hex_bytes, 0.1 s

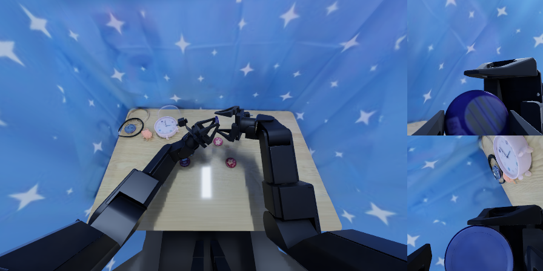R 59 409 297, -89 29 34, 9 87 -49, 72. L 46 413 295, 76 -49 43, 17 -50 -85, 50. Base. Camera 613, 1 87 50, 100 -1 0

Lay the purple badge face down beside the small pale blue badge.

800800800800800800AC3800800800800800800EE4800800800
